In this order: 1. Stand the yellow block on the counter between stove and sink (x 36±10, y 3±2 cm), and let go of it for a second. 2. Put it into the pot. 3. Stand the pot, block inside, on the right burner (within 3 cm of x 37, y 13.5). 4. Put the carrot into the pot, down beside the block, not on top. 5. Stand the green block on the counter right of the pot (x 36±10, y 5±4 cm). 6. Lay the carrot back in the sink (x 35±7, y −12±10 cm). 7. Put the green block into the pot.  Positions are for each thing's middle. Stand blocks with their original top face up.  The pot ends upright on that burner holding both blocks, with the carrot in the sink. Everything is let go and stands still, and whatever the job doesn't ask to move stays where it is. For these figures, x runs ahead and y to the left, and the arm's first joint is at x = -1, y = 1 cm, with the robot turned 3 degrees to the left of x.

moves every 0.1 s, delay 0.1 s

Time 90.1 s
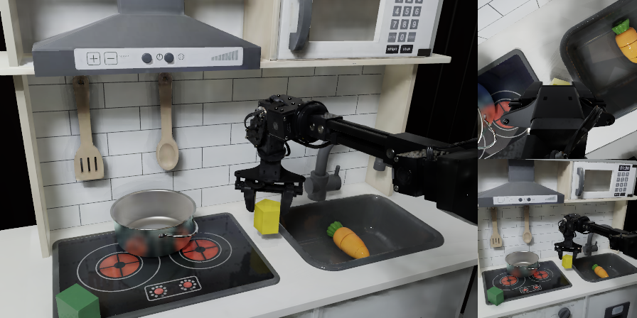C523 R513576389509597521400507506022

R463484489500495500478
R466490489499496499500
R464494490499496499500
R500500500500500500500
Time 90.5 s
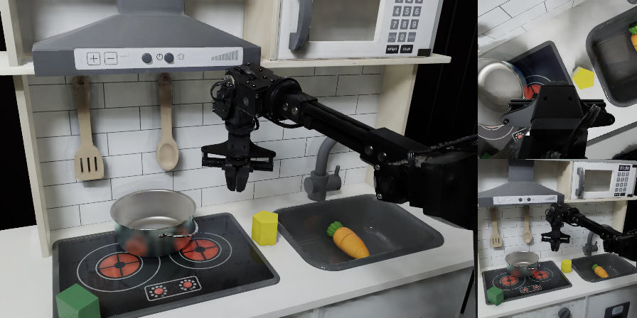C523 R501568386506597522400506502000

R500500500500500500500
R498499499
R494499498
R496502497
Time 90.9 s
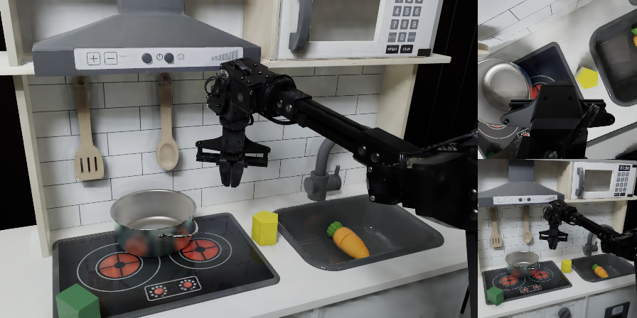C523 R501568386506597523400505503000

R497502498
R497503498
R502506499
R508509499
R515514501499500499540
R518513502499500499540
R519512502499501499540
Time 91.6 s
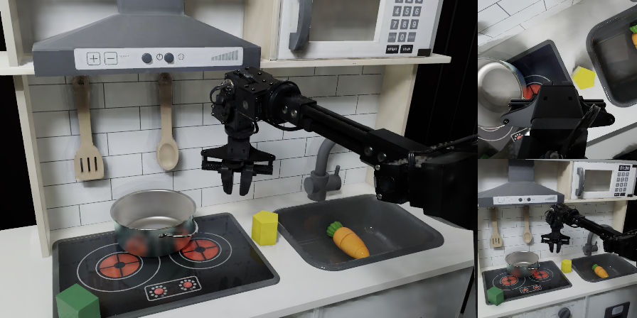C523 R506572387507597521400507503030

R509507501500500499522
R507507500500499499509
R507509500
R507509499
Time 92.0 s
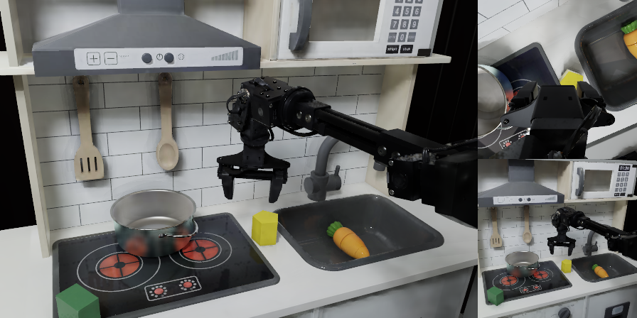C523 R510574387508597521400507504051

R506507501
R505506500
R505508500
R504509500
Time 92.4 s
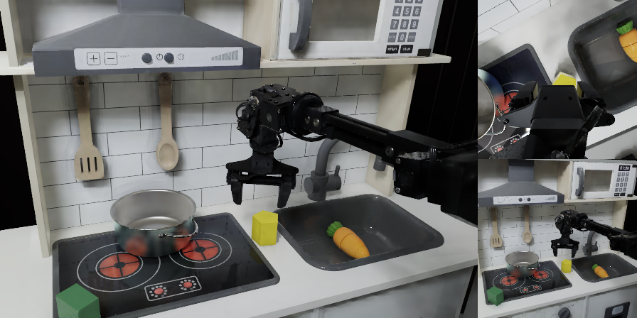C523 R513576388508597522400508504051

R502508499
R502506498
R500504498
R499502499
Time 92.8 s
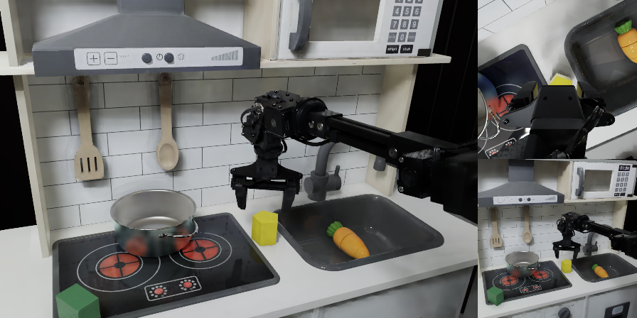C523 R514578388509597521400508505051

R498502499
R498503499
R499502499
R498502499
R499503499
R498502498
R498502499
R498503499
R498502499
R498502499
R500510500499500499500
R501519501499501498500
R501523499
R499521498
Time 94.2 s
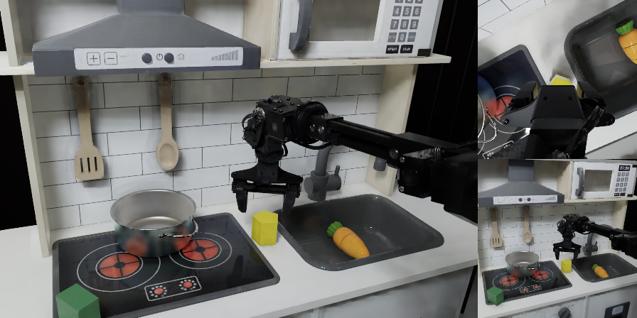C523 R514581388508597522400507504051

R499518498
R499516498
R499511499
R499507499
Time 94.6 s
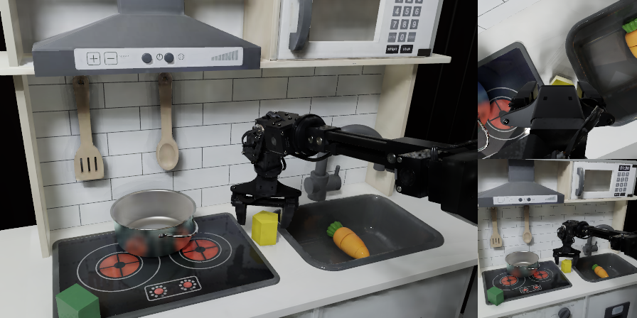C523 R514585388508597522400507504051

R499505498499500499460
R498505498499500499460
R498505499499500499462
R498505498499500499464
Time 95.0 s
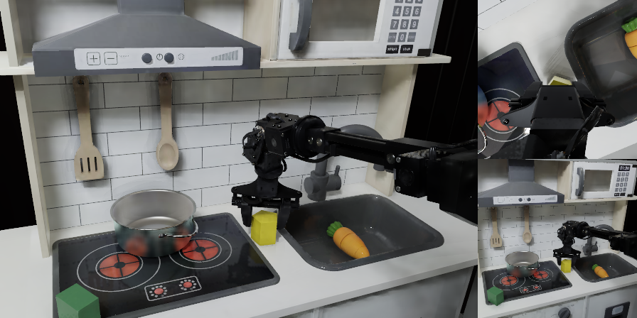C523 R515585388508597522400508504037

R498505498499500499464
R497505498499500499464
R497495498
R496484497
R486475495499499499490
